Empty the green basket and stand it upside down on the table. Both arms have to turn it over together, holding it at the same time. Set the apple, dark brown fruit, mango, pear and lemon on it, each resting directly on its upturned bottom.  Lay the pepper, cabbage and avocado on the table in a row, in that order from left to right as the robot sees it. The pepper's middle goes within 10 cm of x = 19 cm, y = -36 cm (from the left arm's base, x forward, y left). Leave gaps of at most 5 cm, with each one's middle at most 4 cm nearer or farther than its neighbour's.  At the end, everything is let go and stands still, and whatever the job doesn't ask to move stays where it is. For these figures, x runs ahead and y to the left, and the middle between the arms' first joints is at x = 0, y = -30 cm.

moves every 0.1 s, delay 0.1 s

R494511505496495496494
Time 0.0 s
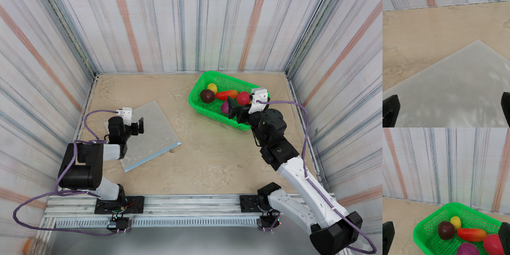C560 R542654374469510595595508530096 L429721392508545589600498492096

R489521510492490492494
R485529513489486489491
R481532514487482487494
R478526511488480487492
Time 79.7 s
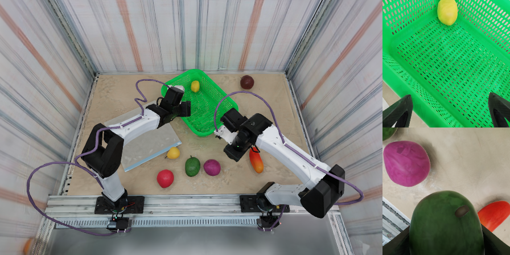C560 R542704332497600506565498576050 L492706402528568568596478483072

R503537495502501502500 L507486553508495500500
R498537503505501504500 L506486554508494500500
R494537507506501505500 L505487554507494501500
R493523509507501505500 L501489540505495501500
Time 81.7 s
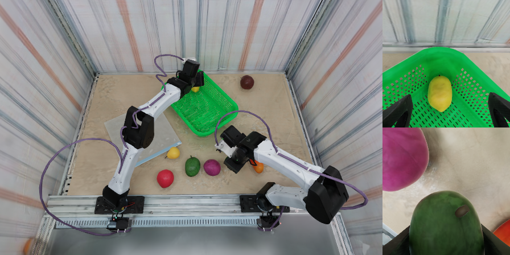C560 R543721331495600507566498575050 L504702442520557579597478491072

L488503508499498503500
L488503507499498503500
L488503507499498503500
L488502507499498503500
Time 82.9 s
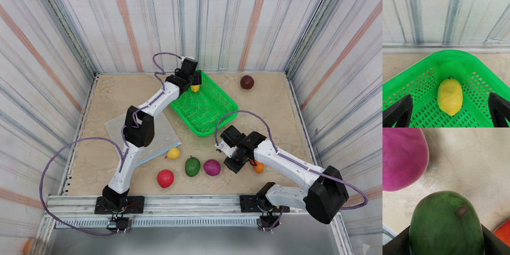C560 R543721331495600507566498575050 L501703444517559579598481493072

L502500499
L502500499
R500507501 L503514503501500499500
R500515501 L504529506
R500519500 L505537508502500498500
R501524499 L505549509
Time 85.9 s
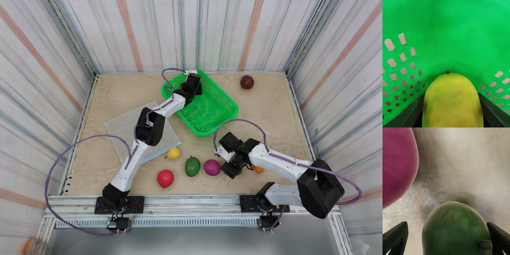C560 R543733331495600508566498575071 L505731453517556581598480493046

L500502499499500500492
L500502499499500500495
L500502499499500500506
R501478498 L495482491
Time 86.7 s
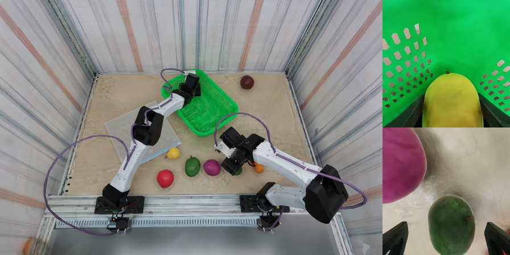C560 R540717333491599512566497575071 L503726449516559579598481494045

R512453487495500496500 L492421489503501499500
R512449486494500495500 L492420488
R508455491496500497500 L485423489
R507473492497499497500 L486431492
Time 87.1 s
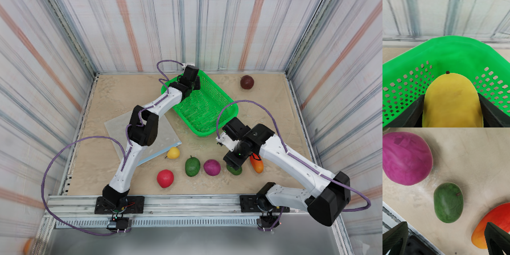C560 R541701333490599513566497575071 L502712447516559579598481494045

R510495489495499495500 L481430493502501498500
R508499491495499496500 L478433494502502498500
R505498494497499497500 L465443498502502499500
R503498496498499498500 L454449501503503499500
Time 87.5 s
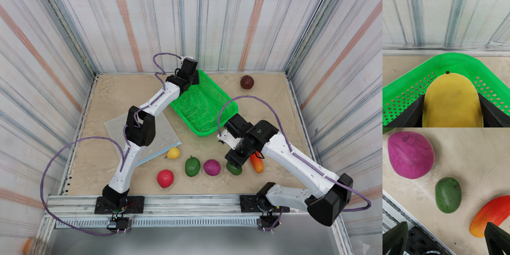C560 R543701331494599509566497575071 L498703447516559579598481495045

R501497497 L450455502503504499500
R500496500 L450465503503505499500
R499497501 L454471504503506499500
R499498501 L460472504504507499500
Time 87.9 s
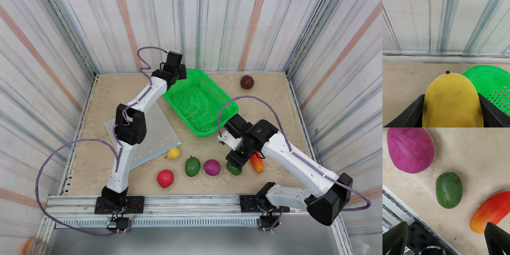C560 R543700330495600508565497576071 L481700450513561578598481498045

L461469504506508498500
L461465505507508498500
L461461505508508498500
L461459507508508498500
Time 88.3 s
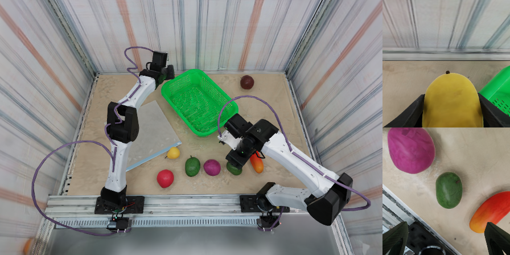C560 R543700330495600508565497576071 L467703453515562577598481496045

L461461505508508498500
L462463504508508498500
L464472504508508498500
L467481503507508499500
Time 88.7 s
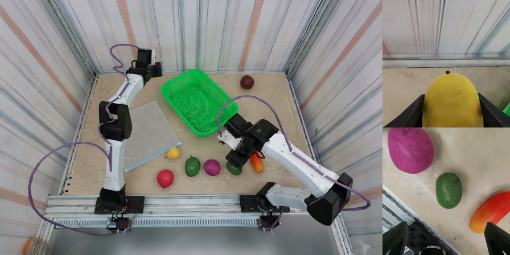C560 R543700330495600508565497576071 L453702456517562577598480495045

L472487502507508499500
L483496501507508499500
L493507500507508499500
L500512500507507499500
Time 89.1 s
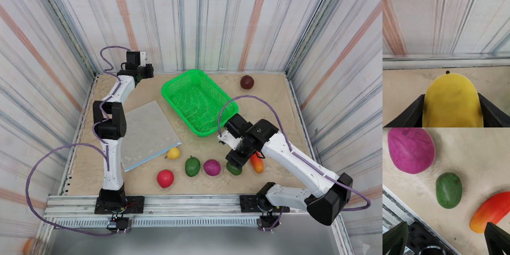C560 R543700330495600508565497576071 L444709457519561577598480493045

L503503501507506499500
L502500503507505499500
L501501503507505500500
L500508501505505500500
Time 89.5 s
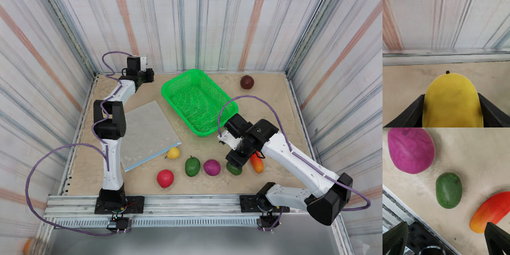C560 R543700330495600508565497576071 L445713457520559578597480491045

L500512500503505500500
L500511500503504500500
L500511500502504500500
L500512499501504500500
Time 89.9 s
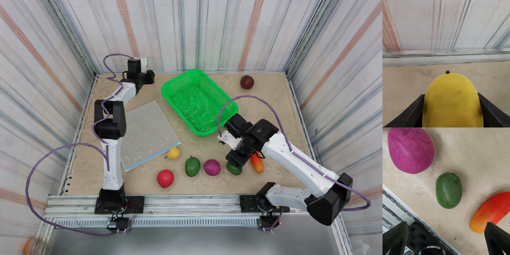C560 R543700330495600508565497576071 L445716458521557579597480489045

L500511499501504500500
L500512499501504500500
L500512498501504500500
L500509498501504500500
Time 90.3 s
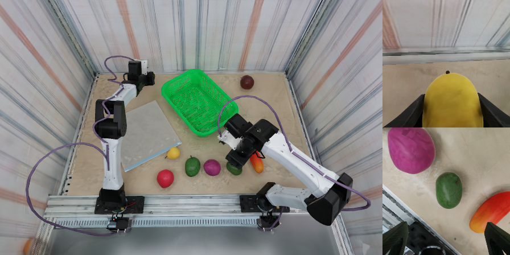C560 R543700330495600508565497576071 L445719458521557580597480489045

L500506497501504500500
L500503498501504500500
L500502498501504500500
L499502498501504500500
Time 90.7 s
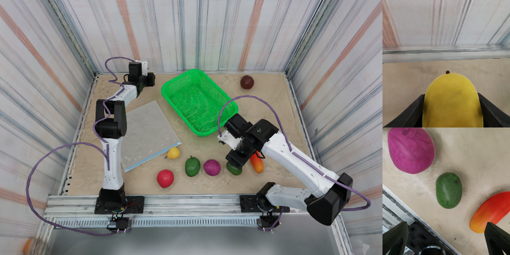C560 R543700330495600508565497576071 L445720458521557580597480489045

L500502498501504500500
L499502498500503500500
L498500499
hold
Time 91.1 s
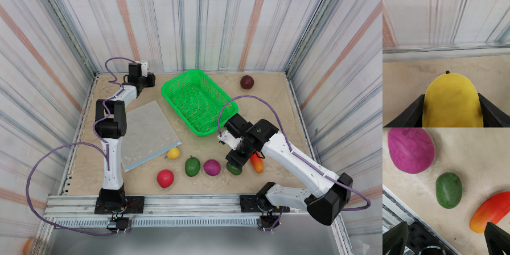C560 R543700330495600508565497576071 L445721457523557579597480486045

hold
hold
hold
hold
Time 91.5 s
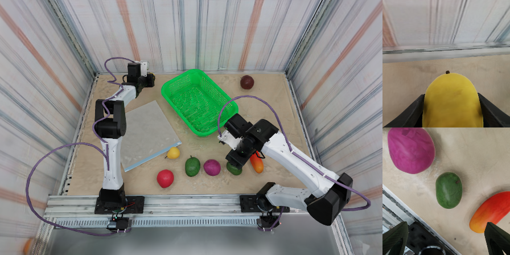C560 R543700330495600508565497576071 L445720457523557579597480486045

L500514500
L500529500
L500537500
L500536500
L500526501
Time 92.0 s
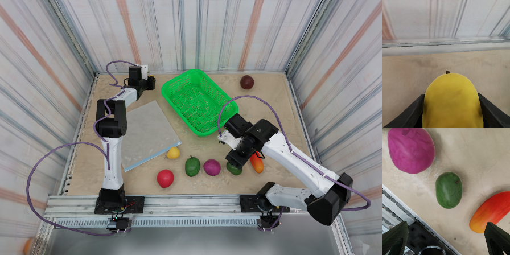C560 R543700330495600508565497576071 L445728457523557579597480486045

L500511503
L501503504503500499500
L501502503502500499522
L500505501501500499522
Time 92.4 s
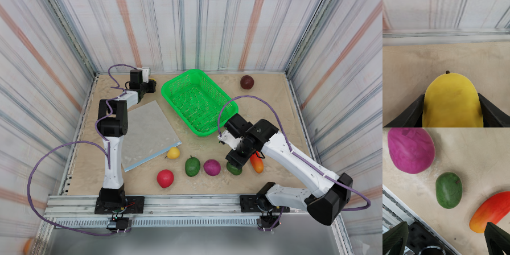C560 R543700330495600508565497576071 L445731458524556579597480485053

L500507500500500500514
L500508499
L500508499
L499507498
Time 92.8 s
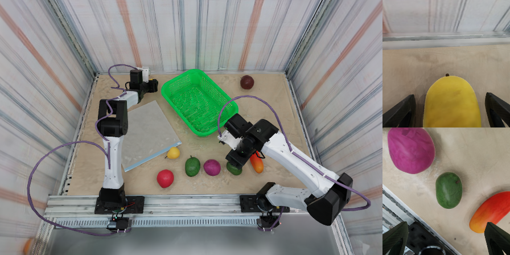C560 R543700330495600508565497576071 L445732458524556580597480485066

R502501506504497500500 L499491493
R503503511508494501500 L499474487
R505504515511491501500 L499457484
R505505512509492501500 L499449488
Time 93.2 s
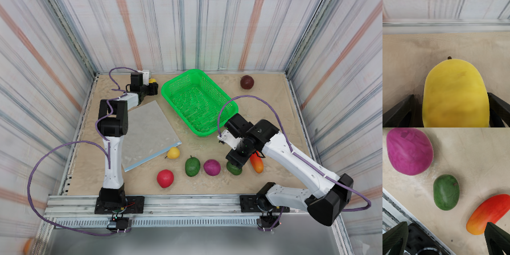C560 R543700332493599513562494578071 L445735454524559577597480486066

R506508514510492500496 L499435490506501501500
R505509516511491500500 L498428490509503503500
R506510518512489501500 L498426486509505504500
R504507515510491501500 L498437489508505504500
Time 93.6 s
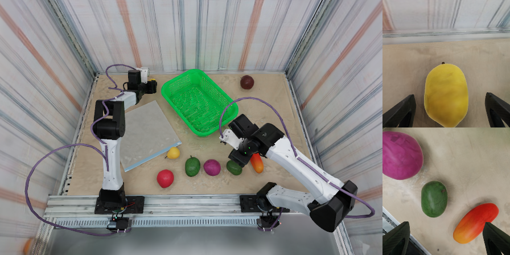C560 R545701336491597522556486582067 L444723451524556579597482483066

R503507519512490501500 L498437489511507506500
R503509522515487501500 L499438487513510509500
R504509520514489501500 L500444487512509508500
R504507523517487501495 L502441489517511509500
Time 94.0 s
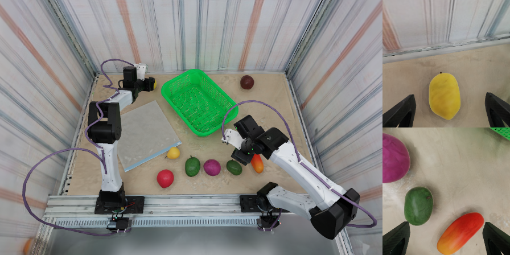C560 R548703340488594532549477584067 L444714448527552581596490475066

R502506528519484502495 L504442490522513511500
R503508531522482502494 L505447489525516513495
R501507533523480503500 L506447491527517513495
R496504533524478504500 L507447492529517514493
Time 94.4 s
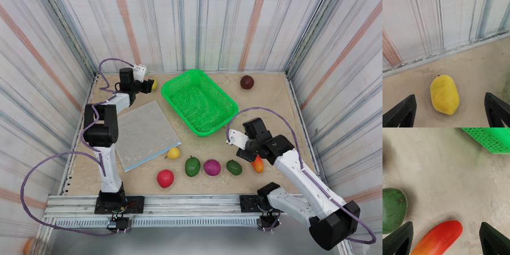C560 R552706347485587546539462584060 L444711444533545583592503462062

R494502533524477505500 L508445492530517514500
R492500533525475506495 L510445491531518514495
R492499533526475506495 L510445491531518514500
R491497533527474506495 L510447491531518514495
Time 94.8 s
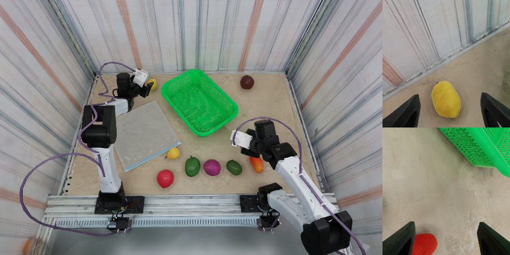C560 R556710356477578558527448581055 L446709441542533584583522449056

R489495533528473506500 L510449490531518514500
R489494532528473505500 L510453489531518514494
R489495531528473505500 L510458488530518514500
R491495529528473505495 L510464487529517514495
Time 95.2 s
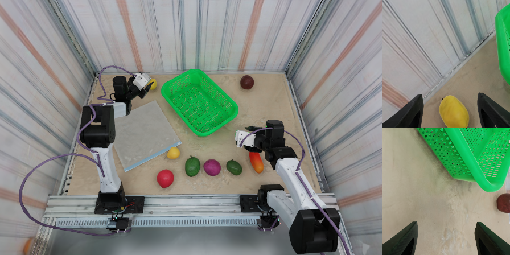C560 R557711364465566567516434573053 L447705439552521583572542444051

R492493529530473505495 L511471487527517514500
R492491528531473505494 L511479487525517514495
R491489526532473505500 L511486487524517514500
R492487524532474504500 L510494487522517514495
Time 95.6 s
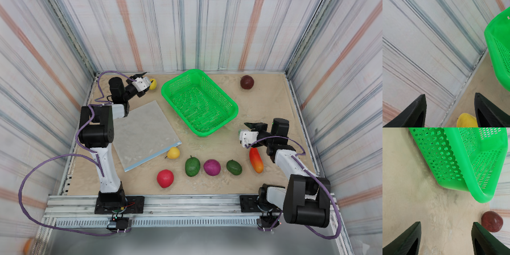C560 R559715375449550570504420560045 L449698436564507576554566448044

R493487521532474504500 L509498487522517514500
R495486520532475504495 L509499487522517515495
R497484522533475504495 L509498488522517515500
R498481523534475503495 L509498489523517514500
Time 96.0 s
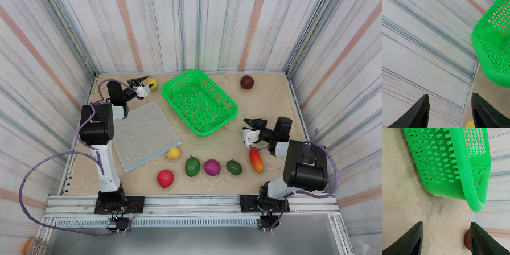C560 R560718383435534568498410543040 L451701432575504566536582455039

R499482521534475503500 L508497491523517514500
R499485517533475502500 L507499492524517514500
R500489514531475502500 L506501493524517514500
R498490504523481502500 L506507494522516514495
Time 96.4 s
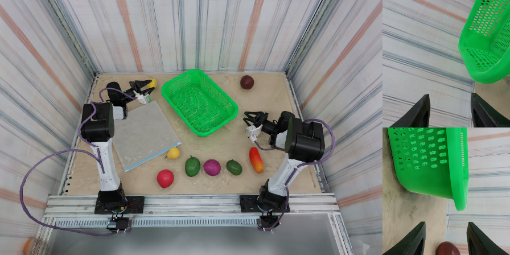C560 R562717394423515562495402517038 L453705429585502553518593469039

R496491495515486501500 L505512495520514512495
R495492488508490501500 L504512496516512510500
R496496489504493501500 L502512498512510508500
R498499490502494502500 L501508500510508507500
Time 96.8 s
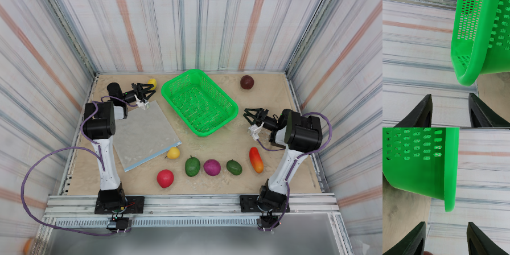C560 R561714395418508557493400503038 L454710427591502542504599486035

R498500491500495502500 L500506501506507505500
R499502492499496502500 L501507501504506504500
R499504494498498501500 L500509502502505504500
R500505496 L500509502501504504500
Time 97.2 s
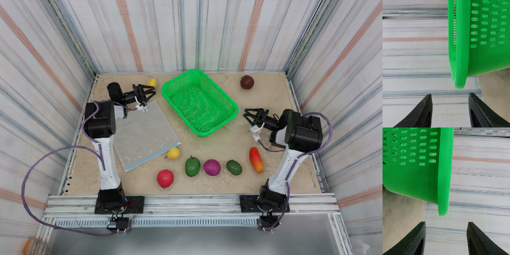C560 R561713393416505553494400500038 L454713427593503537498600496035

R500505498 L500509502500504503500
R500505498 L500506502498503502500
R500504499 L499504503497502501500
R500503499 L499502503495501500500
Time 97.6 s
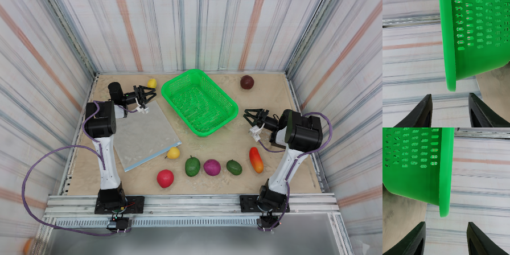C560 R561713393415506553494400501038 L455715426594505534495600501035

R500503499 L499500504495501500500
R500503499 L499499504495500499500
R500502500 L499499504495500499500
L499500503495500499500
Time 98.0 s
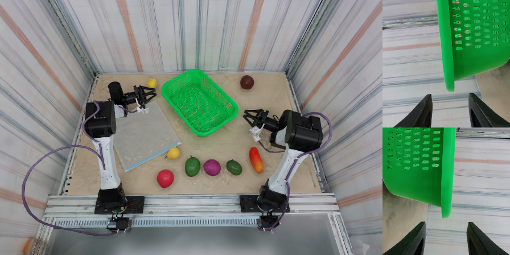C560 R561714393415506553494400502038 L455715427594505534494600501035

L499501502494500499500
L500502500495500499500
L500502499496500499500
hold
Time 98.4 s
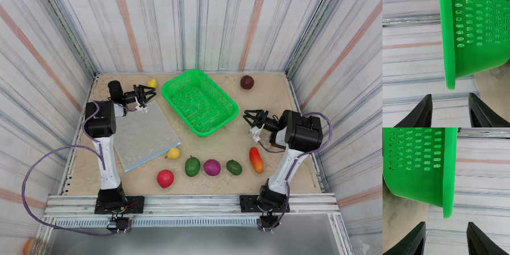C560 R561714393415506553494400502038 L454715427594506534495600498035

hold
hold
hold
R494500504500499500500 L507501501500502500500
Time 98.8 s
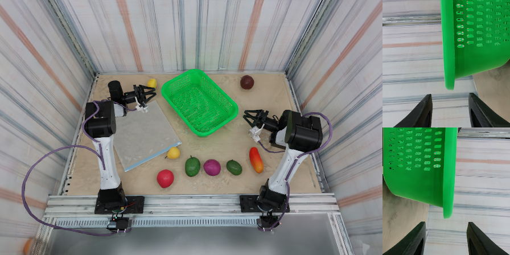C560 R561714393415506553494400502038 L454715427594506534495600496035

R489500507500497500500 L513501503
R485500509500496500500 L518501505500504500500
R483499511500495500500 L519500505501504500500
R483499510500495500500 L522499504501504501500
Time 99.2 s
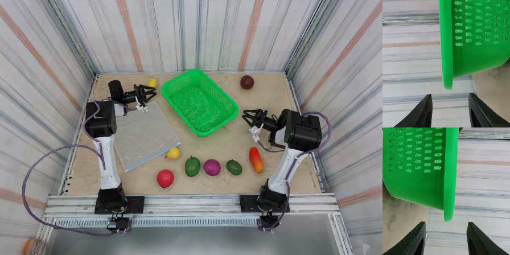C560 R558714394414506550494400502038 L456715429594506533495600496035

R489499509500497500500 L519499501500503501500
R491499508 L516499502501503501500
R490499508500498500500 L514499503502503501500
R488499509500497500500 L515498504503503501500
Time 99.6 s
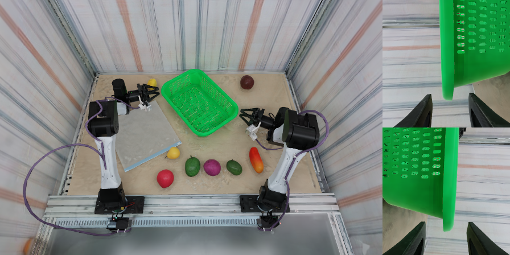C560 R556715395413506549494400502038 L459715429595506530495600494035

R487499509500496500500 L517500502503503501500
R489499509500497500500 L517501501503503501500
R492499507 L514500500503502501500
R494499505 L511499501503502501500
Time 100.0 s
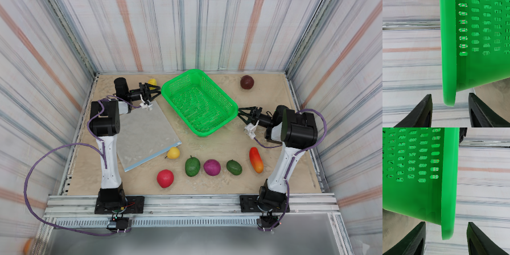C560 R554715396412506546494400502038 L461716430596506528495600494035

R495499505 L509499501503501501500
R495499505 L508499501503501501500
R496499504 L509499500503501501500
R498499502 L509499500503501501500
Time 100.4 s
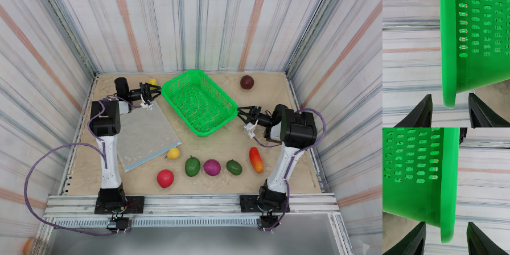C560 R553714397411506546494400502038 L461716430596506528495600494035

L508499501503501500500
L505499501
L501499502
L499498502
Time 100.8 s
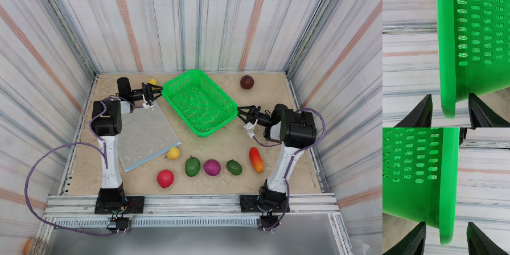C560 R552714397411506545494400502038 L464716429596506526495600495035

L499497502
L498497502
L498498501
hold
